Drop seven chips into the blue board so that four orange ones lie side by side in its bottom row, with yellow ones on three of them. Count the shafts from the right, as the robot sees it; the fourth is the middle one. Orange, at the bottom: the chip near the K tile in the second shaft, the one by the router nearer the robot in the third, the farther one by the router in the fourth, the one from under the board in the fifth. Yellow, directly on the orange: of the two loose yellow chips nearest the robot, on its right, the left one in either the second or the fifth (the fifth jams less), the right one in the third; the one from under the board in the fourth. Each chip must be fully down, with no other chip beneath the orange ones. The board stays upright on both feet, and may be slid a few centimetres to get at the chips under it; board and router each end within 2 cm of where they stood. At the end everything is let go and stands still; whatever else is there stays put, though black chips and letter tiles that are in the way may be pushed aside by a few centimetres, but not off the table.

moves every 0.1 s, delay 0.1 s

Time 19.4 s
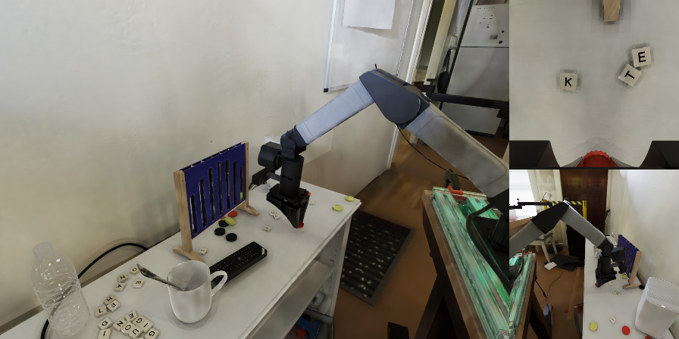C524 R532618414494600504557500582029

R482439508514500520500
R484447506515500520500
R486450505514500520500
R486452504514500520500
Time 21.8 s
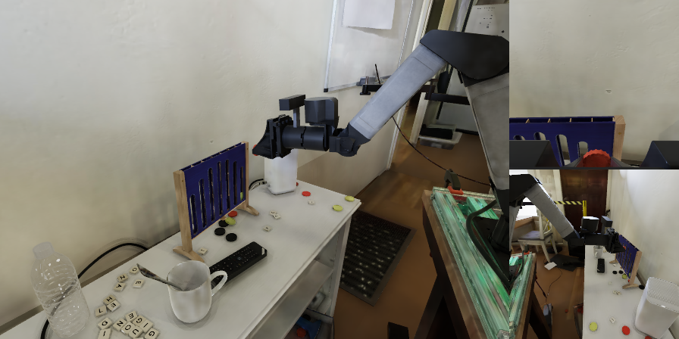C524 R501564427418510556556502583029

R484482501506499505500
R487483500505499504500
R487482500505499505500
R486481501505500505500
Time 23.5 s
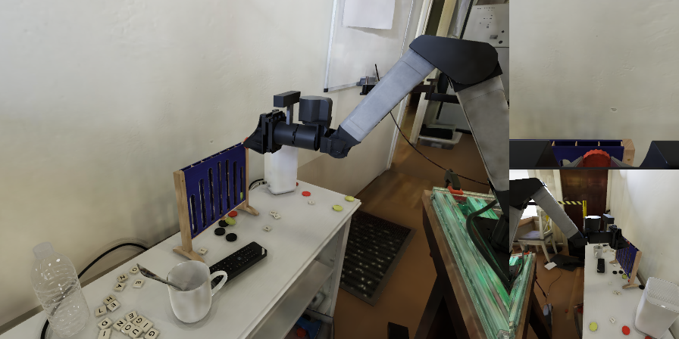C524 R495559428417501555555500583029

hold
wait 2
R496498501
R492496503
R485495505
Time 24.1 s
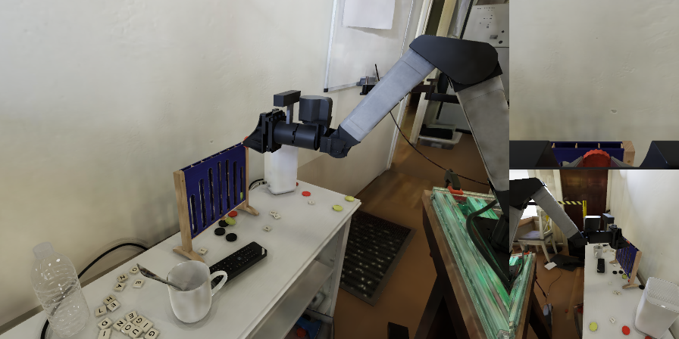C524 R494558429417500555555500583029

R483501505
R488508503
R491511503
R491511504
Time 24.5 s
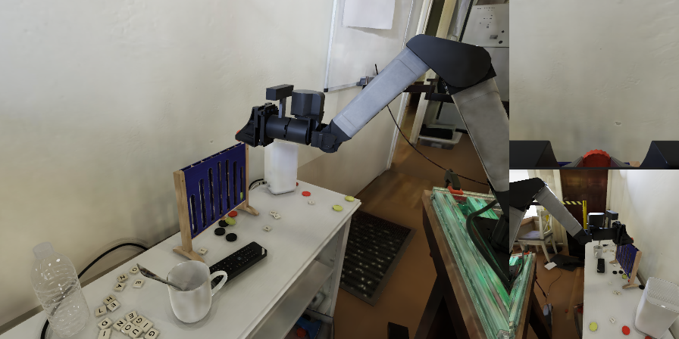C524 R489555430416498555555501584029

R490510504
R494510503
R494511502
R494511503
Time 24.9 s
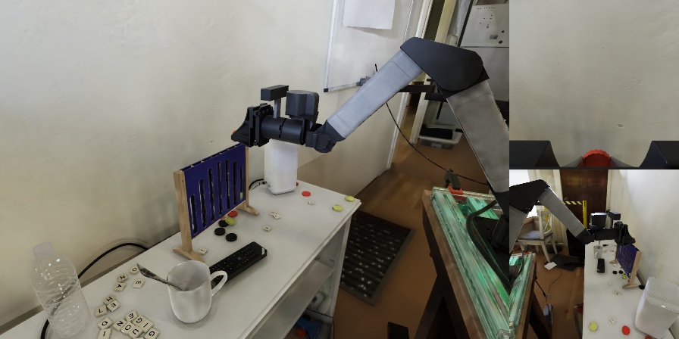C524 R487555431416498555555501584029

R494511503
R495512502
R496511502
R497511502
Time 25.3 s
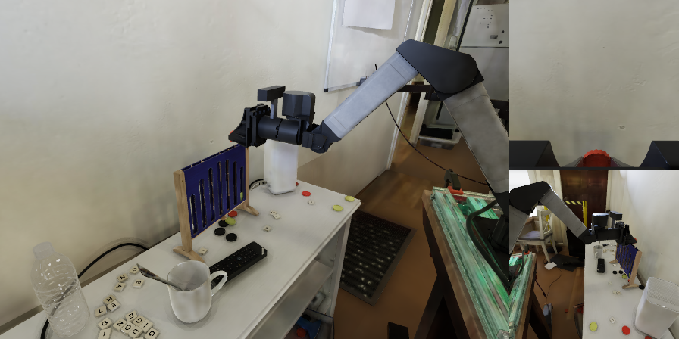C524 R485556432416498555555501584029

R498511502
R499511502
R499511501
R500511501
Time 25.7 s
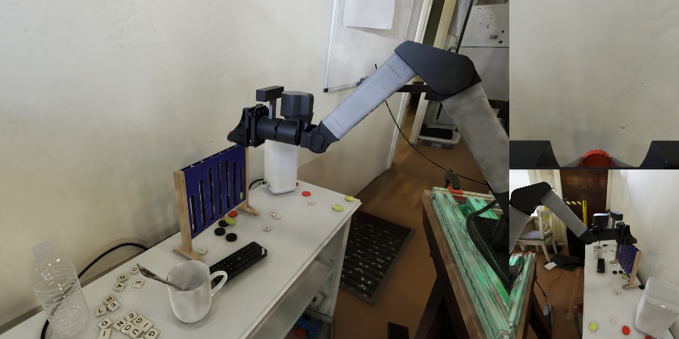C524 R484556432416498555555501584029

R500510501
R500510501
R500509501
R500505500
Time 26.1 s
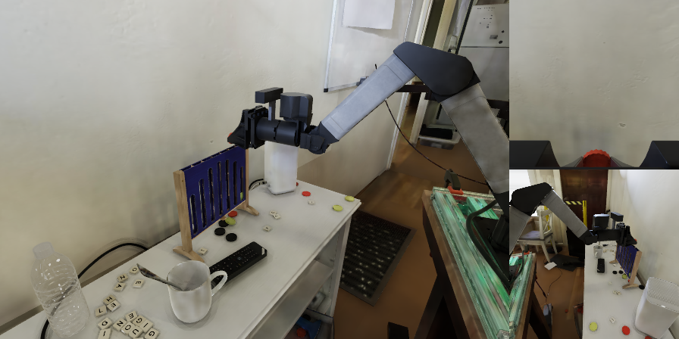C524 R484558432416500555555500584029

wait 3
R500501500
R500503500
R500506500
R500507500
